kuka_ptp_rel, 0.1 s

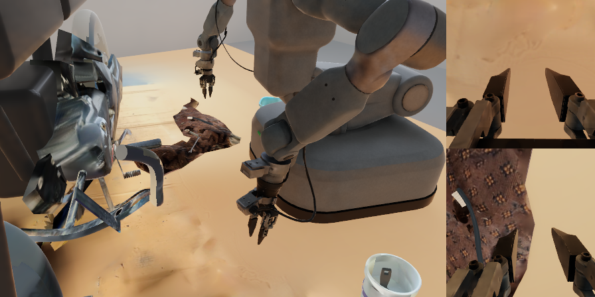R joints -52 4 -49 59 141 -34 -1, 119 -729 117, 1 1 -100, -84 -55 -1, 36. L joints 49 -5 49 -118 -112 -1 -39, 187 379 127, 19 7 -98, 35 -94 0, 35. Camera 424 1037 800, -19 -85 -49, -98 22 0

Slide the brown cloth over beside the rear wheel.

R: GRIP(36.3)
L: GRIP(35.5)
